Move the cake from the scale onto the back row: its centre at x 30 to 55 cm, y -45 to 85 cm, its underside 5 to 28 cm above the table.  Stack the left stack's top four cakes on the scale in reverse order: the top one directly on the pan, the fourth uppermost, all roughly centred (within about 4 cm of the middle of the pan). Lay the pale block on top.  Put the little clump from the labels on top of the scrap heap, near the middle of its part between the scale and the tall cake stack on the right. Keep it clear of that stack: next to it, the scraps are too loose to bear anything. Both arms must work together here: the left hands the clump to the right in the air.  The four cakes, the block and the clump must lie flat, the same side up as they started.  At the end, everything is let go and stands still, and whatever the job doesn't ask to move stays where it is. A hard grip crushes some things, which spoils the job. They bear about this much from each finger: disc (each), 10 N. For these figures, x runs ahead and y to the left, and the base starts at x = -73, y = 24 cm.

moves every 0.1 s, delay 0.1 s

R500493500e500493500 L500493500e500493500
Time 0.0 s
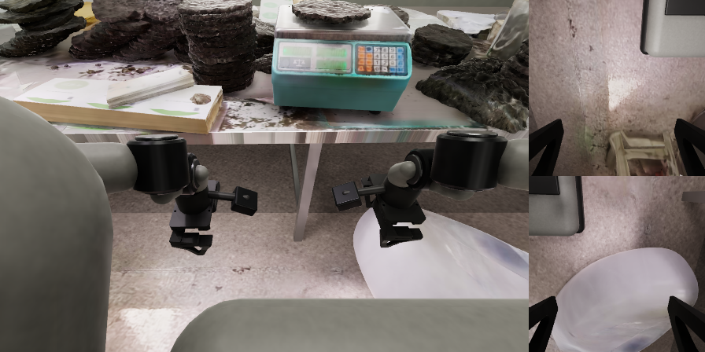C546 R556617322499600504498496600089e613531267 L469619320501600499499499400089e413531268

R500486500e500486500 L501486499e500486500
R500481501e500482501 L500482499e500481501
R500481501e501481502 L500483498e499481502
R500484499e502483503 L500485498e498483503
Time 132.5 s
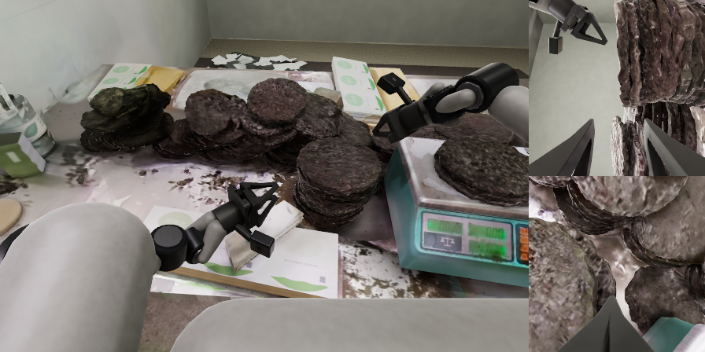C546 R568599383463577552582500558000e609552279 L506606341581500558499600500039e417578251

L502500498
hold
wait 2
R501508500
R502516500
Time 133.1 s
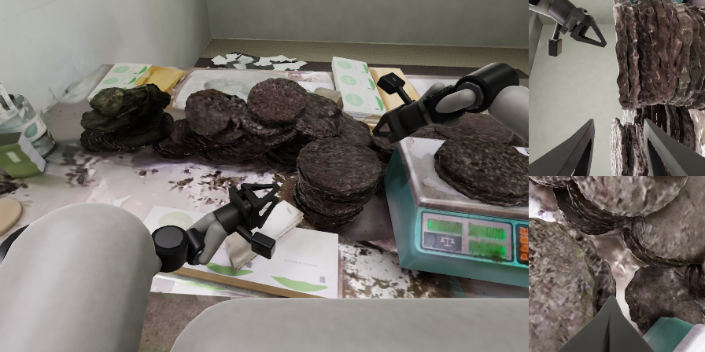C546 R569599384463577552582500558000e609552279 L506607340581500558499600500039e417578251

R501522500
R499525498
R496515497
R494506497
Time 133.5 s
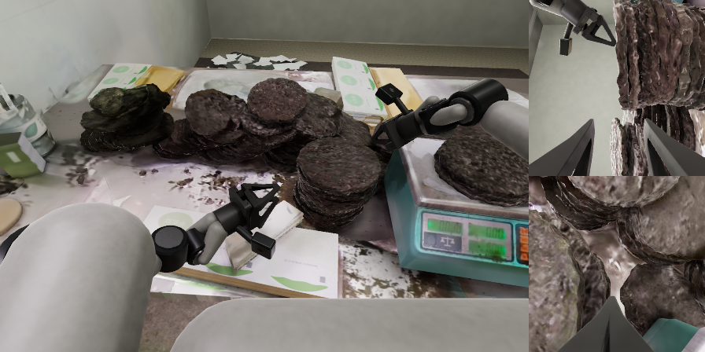C546 R570607384465577553582499557000e608555278 L506607340581500558499600500039e418578251

R484502490
R474500484
R467501478
R471503478
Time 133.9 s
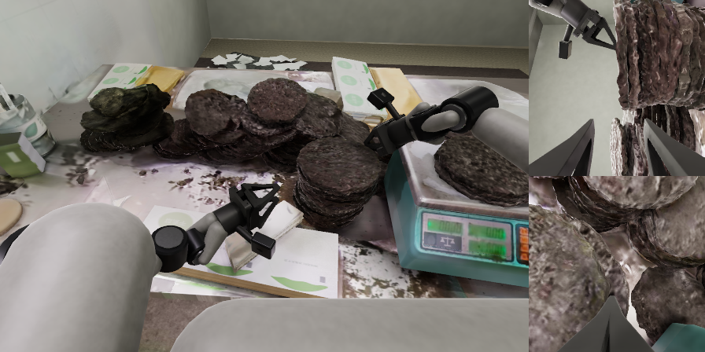C546 R563607381464576554582499557000e608557277 L506607340581500558499600500039e418578251

R472504477
R472504478
R481503485
R490502491
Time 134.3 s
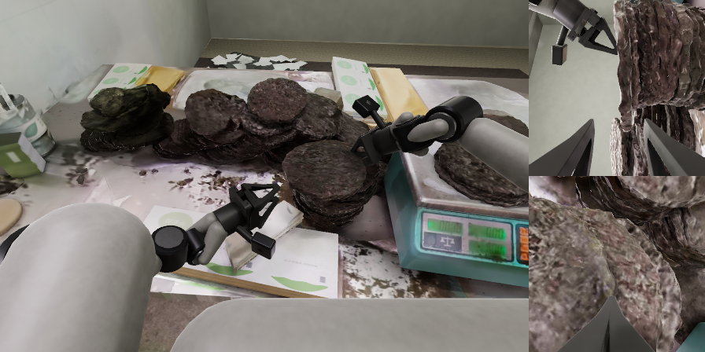C546 R554608374464576554582498557000e608560276 L506607340581500558499600500039e418578251

R494500494
R497478497
R502458501
R502463504
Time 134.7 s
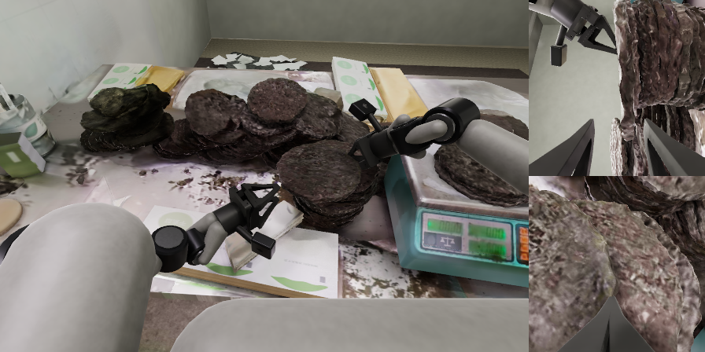C546 R552607372463577551582501557000e608560276 L506607340581500558499600500039e418578251

R502480504
R498501495
R498504495
R498501496
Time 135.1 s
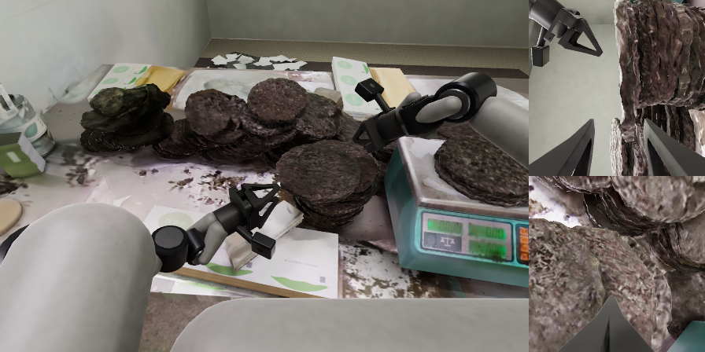C546 R553598374463576554582499557000e609557277 L506607340581500558499600500039e418578251

R498500497
R499500497
R499499498
R499499499
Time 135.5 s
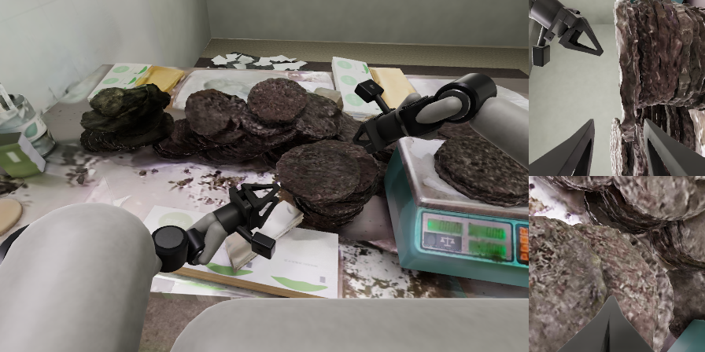C546 R553599374463576553582499557000e609556277 L506607340581500558499600500039e418578251

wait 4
R507486501 L509501508500500499495
R513472503 L518504516501500499495
R518463505 L522506522
R519458507 L518499520501500500495e525526503
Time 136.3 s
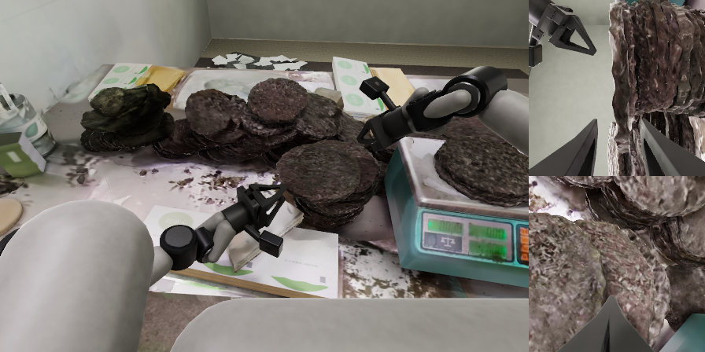C546 R556594373463577552582501558000e610553276 L511609343582500558500600500034e422583252

R519463504 L515496515501500500495e522523499
R519464504 L512497513
R520463506 L514498510
R520463506 L513500511
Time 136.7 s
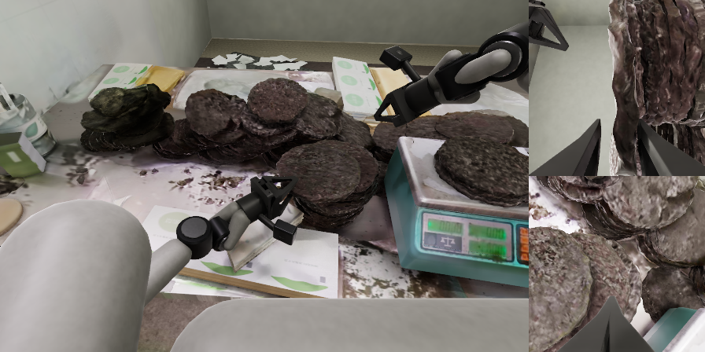C546 R562581375463577552581500558000e613545276 L518608348582499557501600501029e430591254

R518465505 L511497512e516511503
R513476504 L507498509e515511499
R511480503 L500498506
R510481503 L497502503
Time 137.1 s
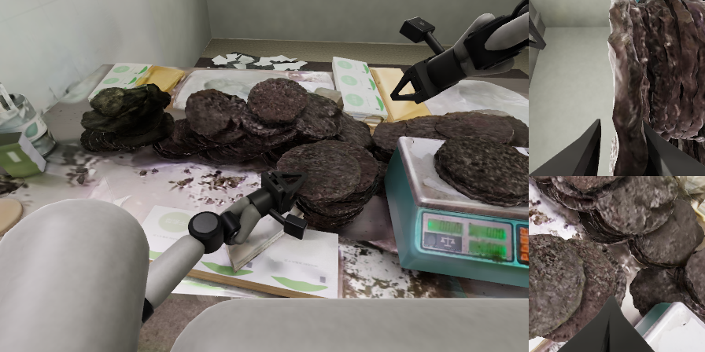C546 R567570376462577552581500558000e613538275 L523608351582499557501600501029e435595255

R512481504 L496501503
R510481504 L496500503
R508485503 L496500503e507506494
R508489502 L497500502e508507493
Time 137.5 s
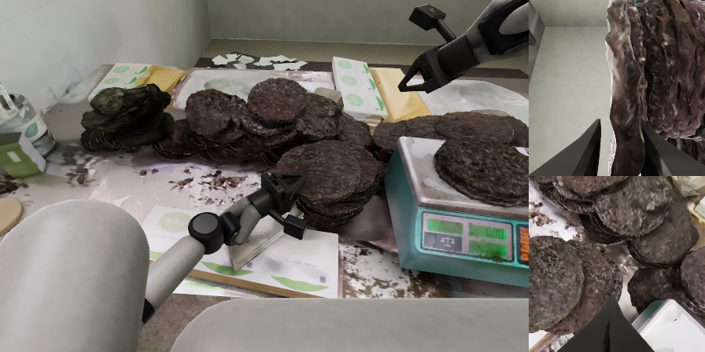C546 R570565376462577551581501559000e613535275 L522608351582499557500600501029e436595255

R507490502
R506491502 L502498499
R506490503 L501498500
R506491502
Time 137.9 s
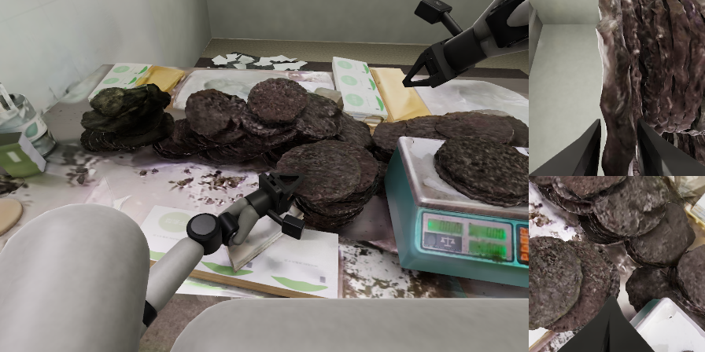C546 R571563377462577552581501558000e613533275 L521609352582500558500600500029e437597253

R506491502 L500498500e508506494
R505493502 Le509507493
R505494502 L499498501500499499495
R503496501 L500499500500500500495
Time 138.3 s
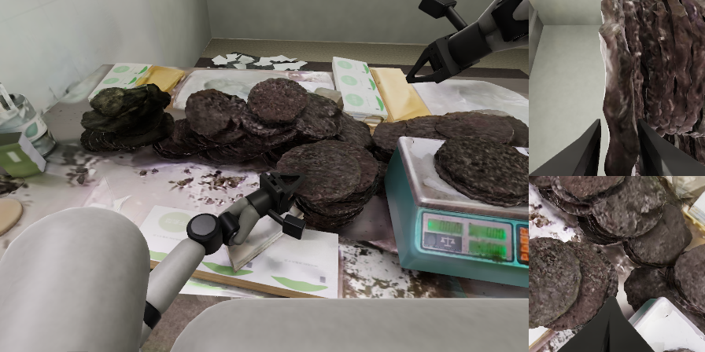C546 R572561377462577552581500558000e613532275 L522609352582499558500600500028e439598252

R503497501 L499499501500500500495
R503496501 L499498500500500500495
R503496501 L499499501500500500495
R503497501 L499499500500500500495
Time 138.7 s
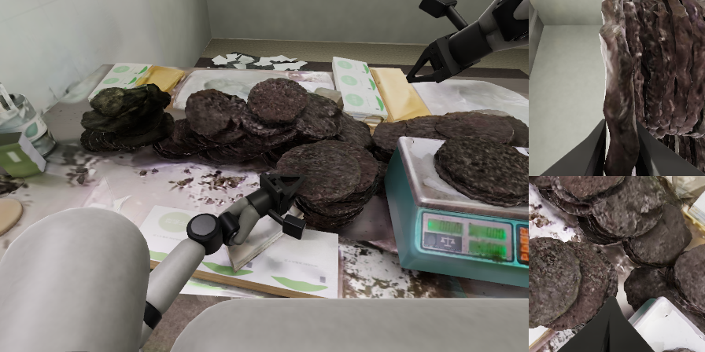C546 R573561377462577552581500558000e613532275 L522609352582499557501600500019e439598252

R502497501 L500499500500500500495
R501498501 L499500500500499500495
R500498501 L500499500500500500495
hold
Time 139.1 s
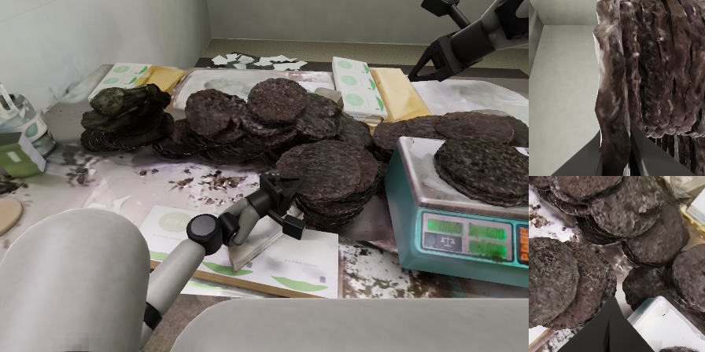C546 R573560377463577552582500558000e613532275 L522609351582499558501600500012e440599252

L500498501
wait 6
L500498500
hold
R518483498 L500476500
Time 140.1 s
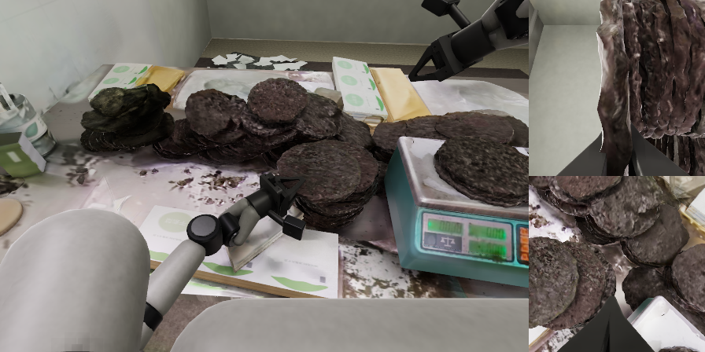C546 R574560377463577552582500558000e613531275 L522609351582499558501600500009e439599252

R535467497 L500453500
R546465495501503499500 L500445500
R539474494502504499500 L499458501
R533484491501503500500 L500466500e486487506
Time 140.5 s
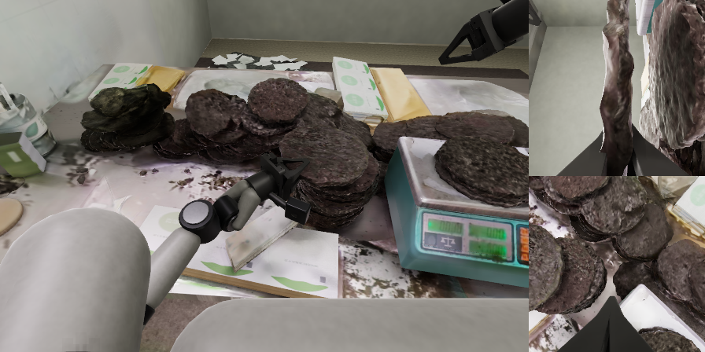C546 R586550376464577553582500557000e615524270 L522594351582499557501600501009e437597252

R533493489501505501500 L511468500e492490511
R536496488502508501500 L522470499500501501500
R532500490501508499500 L525477496
R528503489501508499500 L527482499500501499500
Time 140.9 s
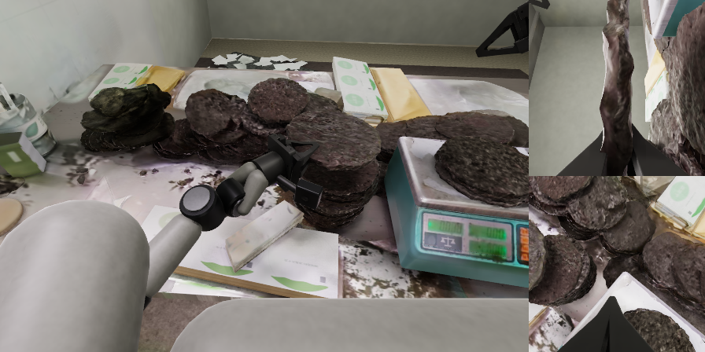C546 R599546372467575557586500550000e617518262 L527583351582500557499600500009e435595256

R527502489502507500500 L533486500500502499500
R533503487501508499500 L539488498
R525503490501506499500 L524492502
R524503490501506499500 L525491500500501500500e509497515
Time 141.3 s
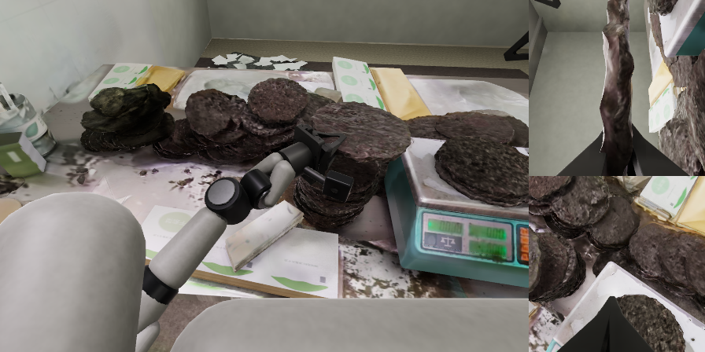C546 R609546368471573562590500543000e617512254 L539577350584499554501600500009e442597261

R528504489501508500500 L530493501e512495519
R533502488501509500500 L538490499500502501500
R525501491501507499500 L525491501
R524499491502506499500 L525493501500501500500
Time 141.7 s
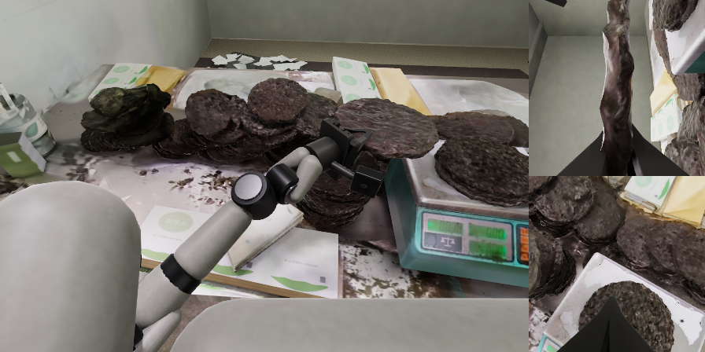C546 R619548364476572565594500535000e616506249 L551574350585499553501600500009e448597266

R527501490502507500500 L532496500500501500500
R534501487502509500500 L540495497500503500500
R524497492502507500500 L526494499
R523498492501506500500 L525495501
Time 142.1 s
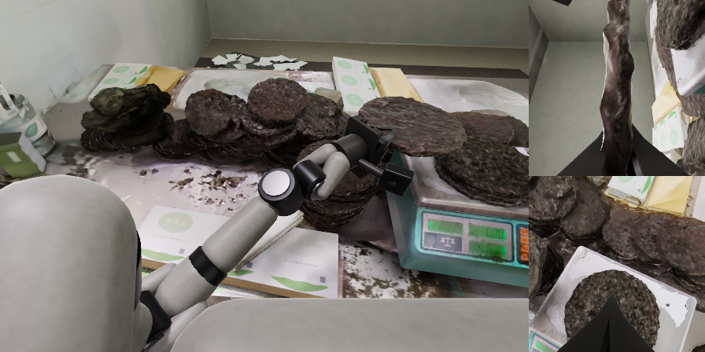C546 R628549360481571568596500528000e614502245 L562573350586499550501600500009e456597271

R527499490502507500500 L532499500499501501500
R533501487502509500500 L541499496e523493517
R522499491501506500500 L527496499e515492514
R522498492502506500500 L526496499501501500500
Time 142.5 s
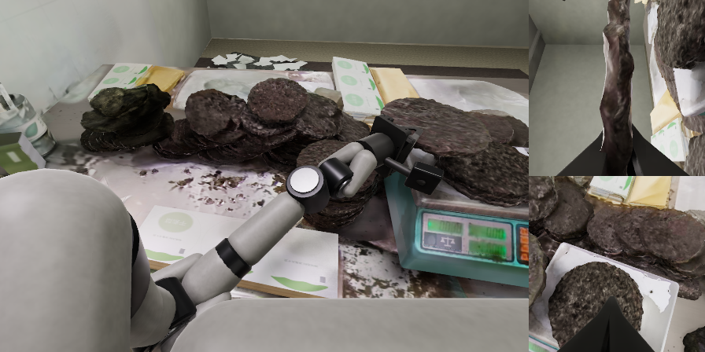C546 R638550356486570570598500519000e613500243 L574574350587501549500600498009e464596276

R526499490502507501500 L531498499501502499500
R532501487502508501500 L540499497
R523499491502506500500 L528495497
R509500496 L527493498501501499500
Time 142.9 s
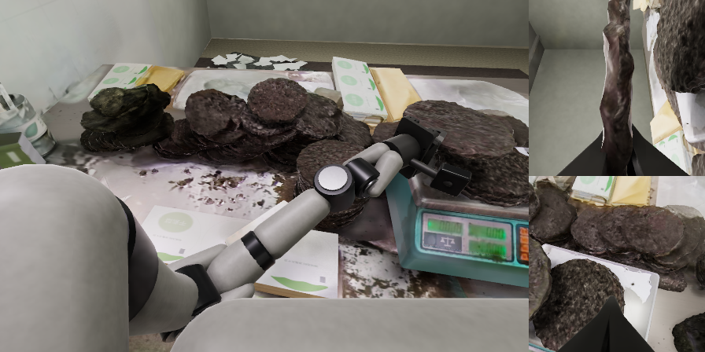C546 R648550353492568573599500511000e612499242 L586575350588502547499600498009e472594280

L532496499501502500500
L540497496
L528494496
L528494497501502499500e519486511
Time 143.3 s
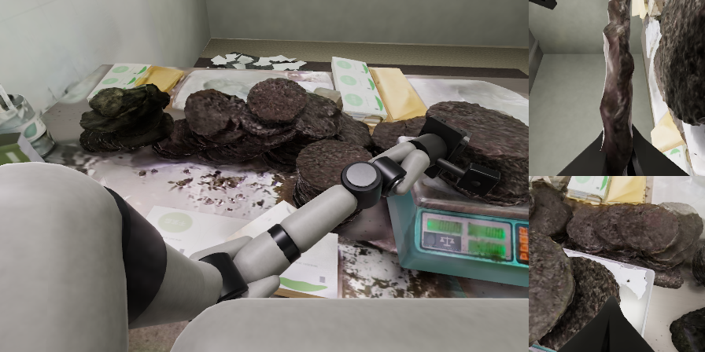C546 R650550352493568573600500510000e612499241 L598575350589502545499600498009e481591283

L532498499e523483512
L539498497500502500500
L528493495
L519503496499502503500
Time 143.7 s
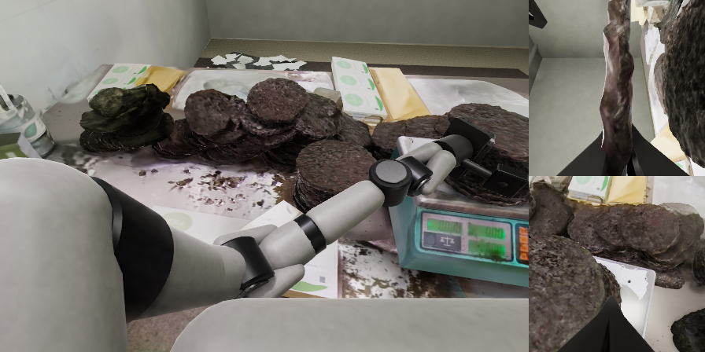C546 R649550352493567574600500510000e612499241 L610576349590503543498600498009e490587286

L516518498497501509500
L511533498494501514500
L506535497493501516500
L504524500493500517517
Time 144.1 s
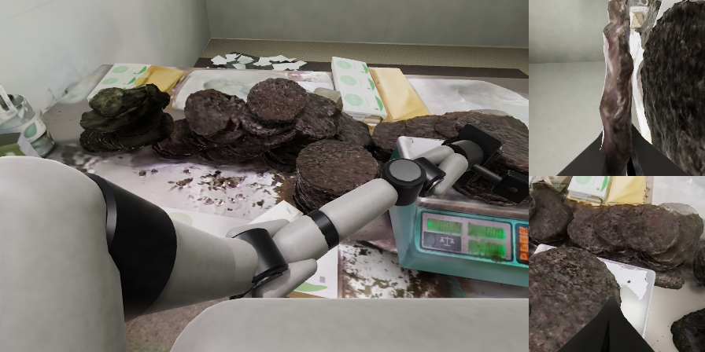C546 R649550352493567574600500510000e612499241 L615584349590517541485599492009e494583288

L506514500492500518517
L509502500492500518531
L509501500492500518522e513473514
L494502496495500512517e496487510
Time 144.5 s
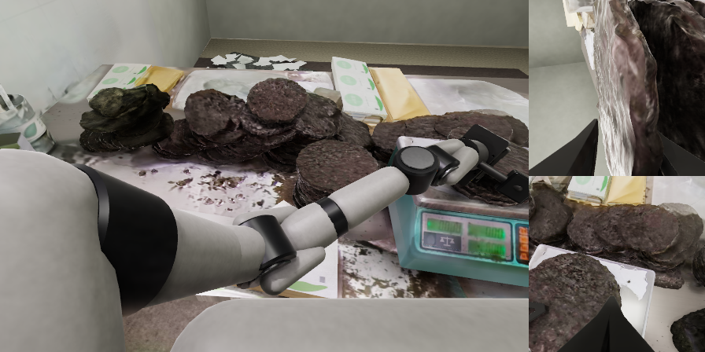C546 R649550352493567574600500509000e612499241 L617590350582543537461590481038e496580291

L481501490498500507506
L469504485499500504500
L463509485498499503500
L473507489
